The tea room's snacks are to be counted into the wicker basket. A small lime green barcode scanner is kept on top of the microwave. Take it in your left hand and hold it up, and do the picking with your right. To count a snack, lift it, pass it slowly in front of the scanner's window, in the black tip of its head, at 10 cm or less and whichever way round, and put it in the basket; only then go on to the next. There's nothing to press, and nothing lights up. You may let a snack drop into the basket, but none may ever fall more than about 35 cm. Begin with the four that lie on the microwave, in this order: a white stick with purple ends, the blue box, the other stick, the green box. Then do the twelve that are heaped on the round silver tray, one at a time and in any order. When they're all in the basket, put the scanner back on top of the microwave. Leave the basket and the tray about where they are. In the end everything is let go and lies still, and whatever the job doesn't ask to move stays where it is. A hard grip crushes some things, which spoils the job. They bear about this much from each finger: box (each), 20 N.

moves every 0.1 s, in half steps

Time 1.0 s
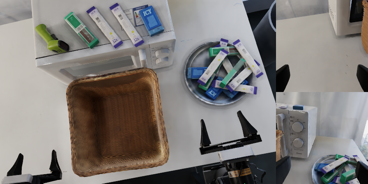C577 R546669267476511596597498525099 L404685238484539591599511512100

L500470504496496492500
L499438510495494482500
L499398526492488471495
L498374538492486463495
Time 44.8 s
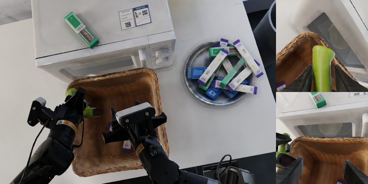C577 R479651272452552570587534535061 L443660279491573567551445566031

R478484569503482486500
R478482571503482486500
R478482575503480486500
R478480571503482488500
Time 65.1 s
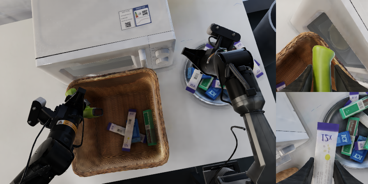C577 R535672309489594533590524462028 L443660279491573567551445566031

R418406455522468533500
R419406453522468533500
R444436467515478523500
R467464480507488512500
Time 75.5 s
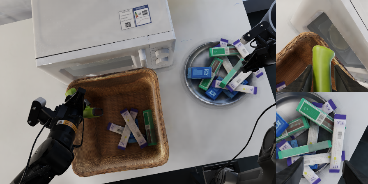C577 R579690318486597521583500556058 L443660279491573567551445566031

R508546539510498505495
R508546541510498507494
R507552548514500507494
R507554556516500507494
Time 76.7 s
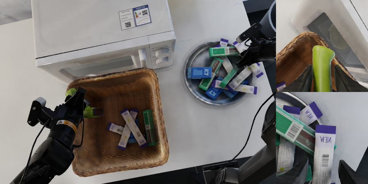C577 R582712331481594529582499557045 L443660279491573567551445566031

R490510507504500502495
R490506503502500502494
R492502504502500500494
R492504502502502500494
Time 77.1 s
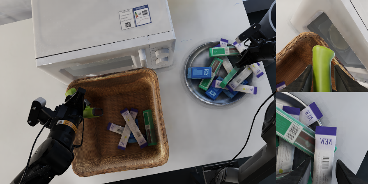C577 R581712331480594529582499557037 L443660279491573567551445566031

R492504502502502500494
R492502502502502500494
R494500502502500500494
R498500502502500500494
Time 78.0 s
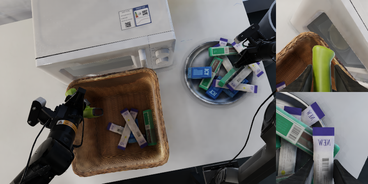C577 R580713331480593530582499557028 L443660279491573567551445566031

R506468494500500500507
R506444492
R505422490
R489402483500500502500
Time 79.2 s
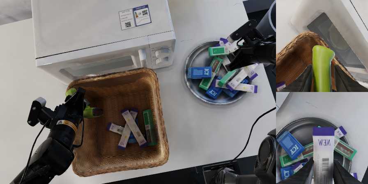C577 R563685321474590535582502557028 L443660279491573567551445566031

R430446456501500512500
R430446456501500512500
R430446456501500512500
R430448456501500512500
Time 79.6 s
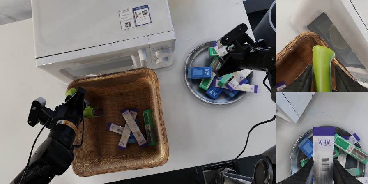C577 R553678316469588537582504558028 L443660279491573567551445566031

R430448456501500512500
R430448454501500512500
R432448454501500510500
R432448454499500510500
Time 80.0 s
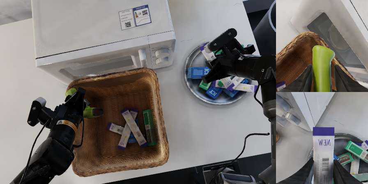C577 R541669309464585539581507558028 L443660279491573567551445566031

R432448454499500510500
R434450454499500510500
R436452454499500510500
R438454454502500508500
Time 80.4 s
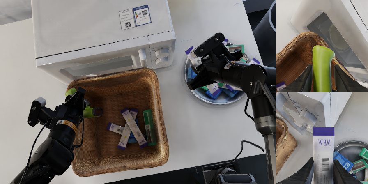C577 R530662304459582541581511558028 L443660279491573567551445566031

R440454455502502508500
R464468466
R487480481
R500490494
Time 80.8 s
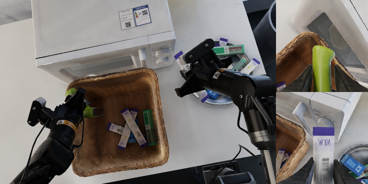C577 R522657298456580541580514558028 L443660279491573567551445566031

R504494496
R506494496
R506494496
R504494496
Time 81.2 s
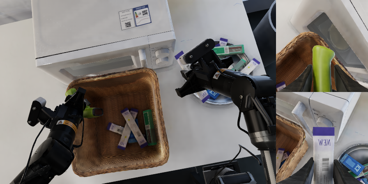C577 R522657298457580541581514558028 L443660279491573567551445566031

R502496496
R500496498
R500496500
hold
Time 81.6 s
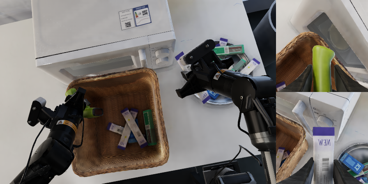C577 R523657298457580541580514558028 L443660279491573567551445566031

hold
hold
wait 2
R470492494498502502500
R443486487498504506500
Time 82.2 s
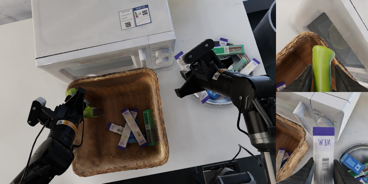C577 R520656297457580541581514557028 L443660279491573567551445566031

R423480484498508508500
R419480487500510508500
R418476491501512510500
R418476493501512510500
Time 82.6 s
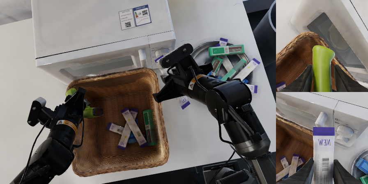C577 R507652293455579542582518554028 L443660279491573567551445566031

R418480493499512510500
R416484495499512510500
R416488495500512508500
R416488489500512508500
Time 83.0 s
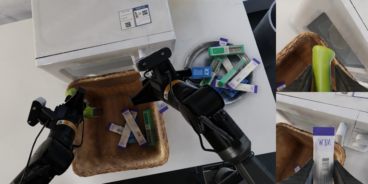C577 R493648290453577543584523550028 L443660279491573567551445566031

R417490481499512510500
R419492477499512510500
R424498468499512512500
R428502458499512512500
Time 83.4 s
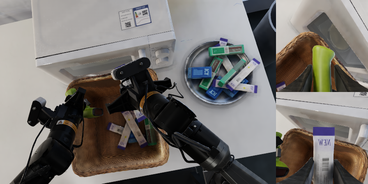C577 R481646284451575545585528545028 L443660279491573567551445566031

R438504458499512510500
R458506468500508508500
R473506476500506504500
R485508479
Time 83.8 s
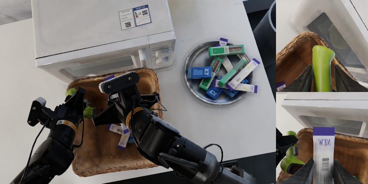C577 R474645277450573547586533540028 L443660279491573567551445566031

R491508477
R495510474
R502510472
R504508472
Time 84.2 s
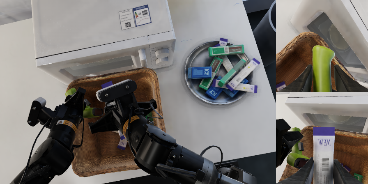C577 R473645274450572547585533540028 L443660279491573567551445566031

R506510472
R508516472
R511524475
R521544477
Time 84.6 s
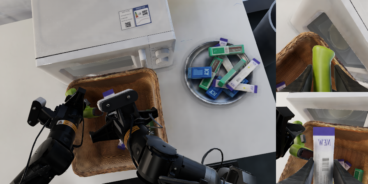C577 R474647268450573547586533540028 L443660279491573567551445566031

R529562480
R521546489502498500516
R506524496502498500516
R498506500504498502510
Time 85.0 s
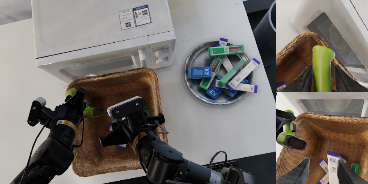C577 R478653266451573547586532539043 L443660279491573567551445566031

R496504500
R498504500
R498506500
R527508512496508500521
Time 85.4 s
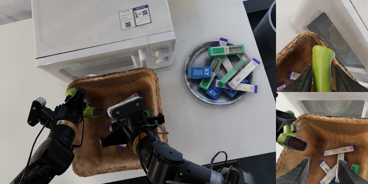C577 R477653266451573548586532539043 L443660279491573567551445566031

R555510523492520502521
R569508528490526503511
R576512530486530503500
R582514531484532503500
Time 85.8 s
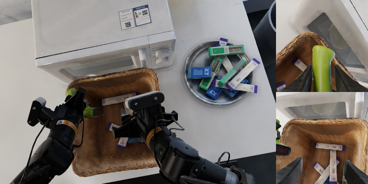C577 R488653271455573552589536527064 L443660279491573567551445566031

R581516527484532501500
R581516527484532501500
R583518527482532501500
R579518526482530501500
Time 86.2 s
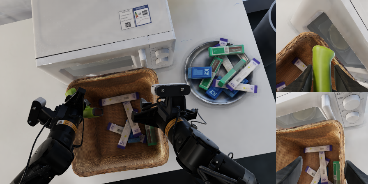C577 R500654277463576554591540508064 L443660279491573567551445566031

R579520526482530501500
R579522528482530501500
R575522526484528501500
R575526526484528503500
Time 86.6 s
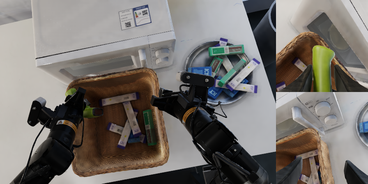C577 R513657283471579554590541489064 L443660279491573567551445566031

R574528530482530503500
R563526526484526503500
R561530527484528503500
R562538534482530503500
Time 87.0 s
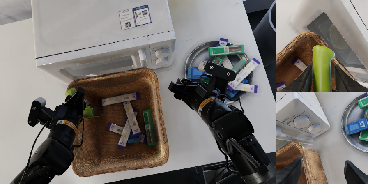C577 R523658287476581554586543474064 L443660279491573567551445566031

R556540531482526501500
R556544535480526503500
R558546539480528503500
R550542537482526505500
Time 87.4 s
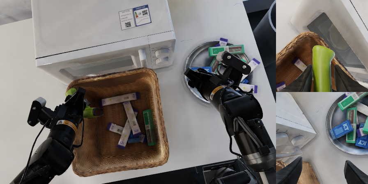C577 R535665294486586550579540454064 L443660279491573567551445566031

R548540541486528505500
R547540549486528507500
R547538551488530507500
R547542553488530507500
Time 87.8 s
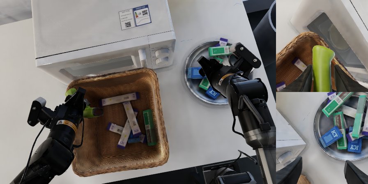C577 R543672301492589545571537440064 L443660279491573567551445566031

R547544555488532507500
R545544553488532507500
R547546555488532507500
R547546555488532507500
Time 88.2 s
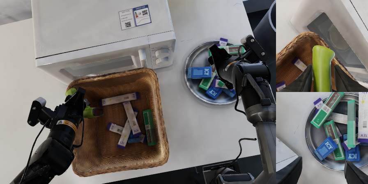C577 R551679309497592539558534426064 L443660279491573567551445566031

R545544553490532507500
R530530536492522506500
R526526530494518504500
R524524527494516504500
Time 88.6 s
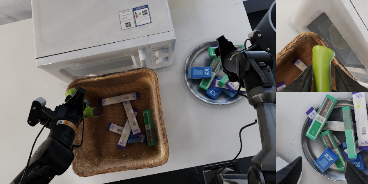C577 R556684315499593536548532418064 L443660279491573567551445566031

R526524528494516504500
R525524525494514502500
R521520521494512502500
R517518517494512502500
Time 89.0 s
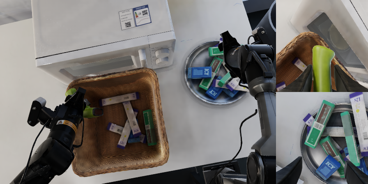C577 R559687318500594534542531415064 L443660279491573567551445566031

R517516513494510502500
R517516511494510502500
R518516509494508502500
R516516507492508502500
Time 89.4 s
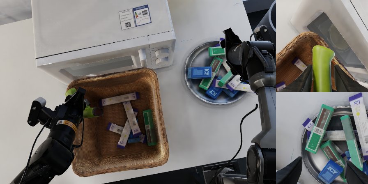C577 R561688321501594533538530413064 L443660279491573567551445566031

R512514505494506500500
R508512500494504500500
R506510498494504500500
R504508498
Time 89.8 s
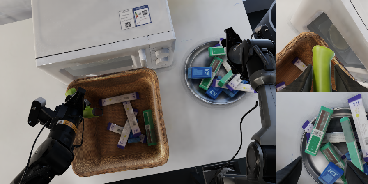C577 R562689321502594533537530412064 L443660279491573567551445566031

R504508498
R502508496
R502508496
R502504498
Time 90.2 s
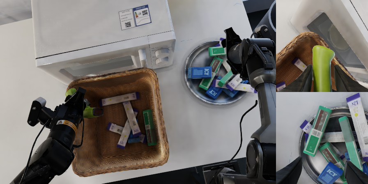C577 R562690321502595531536528411064 L443660279491573567551445566031

hold
hold
hold
hold
R507520514494506508495
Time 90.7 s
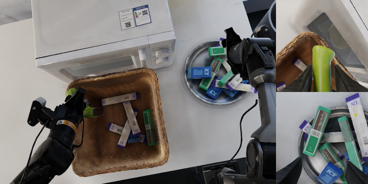C577 R562690321502595530536528411064 L443660279491573567551445566031

R512538531487514513495
R514556543483522519494
R509564547481526523494
R507568546481526523494
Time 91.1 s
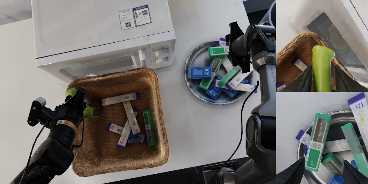C577 R566699329497598521524521405055 L443660279491573567551445566031

R505570544481524523495
R502560536485520519500
R497550520489512513500
R491542510496506508500
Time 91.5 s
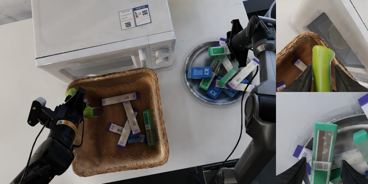C577 R567710334491599513513514402051 L443660279491573567551445566031

R488534505
R488530505
R490520505502502502495
R490514503502500502495
